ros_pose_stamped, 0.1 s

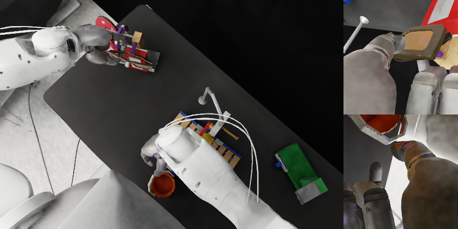R 225 72 122, -41 -42 -81, -19 -83 52, 25, tips -41 -82 195, -38 -112 194, -19 -80 96, 0 -82 92, 20 -87 81. L 413 395 230, 20 -42 -88, 89 46 -2, 24, tips -42 84 195, -40 116 196, -17 78 100, 1 80 93, 21 83 84. Camera 261 25 998, 15 14 -98, 68 -73 0
right_pose: {position: {x: 0.2252, y: 0.0723, z: 0.1224}, orientation: {x: 0.939, y: -0.151, z: -0.179, w: 0.250}}
right_gripper: {position: 0.0251}
right_thumb: {thumb_x: -0.0415, thumb_y: -0.0820, thumb_z: 0.1949}
right_index: {index_x: -0.0376, index_y: -0.1124, index_z: 0.1940}
right_middle: {middle_x: -0.0192, middle_y: -0.0797, middle_z: 0.0963}
right_ring: {ring_x: 0.0002, ring_y: -0.0822, ring_z: 0.0924}
right_little: {little_x: 0.0201, little_y: -0.0875, little_z: 0.0808}
left_pose: {position: {x: 0.4130, y: 0.3949, z: 0.2301}, orientation: {x: 0.501, y: 0.831, z: -0.132, w: 0.203}}
left_gripper: {position: 0.0239}
left_thumb: {thumb_x: -0.0419, thumb_y: 0.0842, thumb_z: 0.1948}
left_index: {index_x: -0.0405, index_y: 0.1164, index_z: 0.1962}
left_middle: {middle_x: -0.0167, middle_y: 0.0784, middle_z: 0.1004}
left_ring: {ring_x: 0.0011, ring_y: 0.0798, ring_z: 0.0928}
left_little: {little_x: 0.0208, little_y: 0.0826, little_z: 0.0844}

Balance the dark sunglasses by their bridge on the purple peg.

right_pose: {position: {x: 0.2251, y: 0.0724, z: 0.1223}, orientation: {x: 0.940, y: -0.151, z: -0.179, w: 0.249}}
right_gripper: {position: 0.0278}
right_thumb: {thumb_x: -0.0413, thumb_y: -0.0824, thumb_z: 0.1947}
right_index: {index_x: -0.0373, index_y: -0.1116, index_z: 0.1936}
left_pose: {position: {x: 0.4179, y: 0.4029, z: 0.2370}, orientation: {x: 0.504, y: 0.829, z: -0.133, w: 0.203}}
left_gripper: {position: 0.0106}
left_thumb: {thumb_x: -0.0420, thumb_y: 0.0840, thumb_z: 0.1949}
left_ring: {ring_x: 0.0012, ring_y: 0.0797, ring_z: 0.0929}
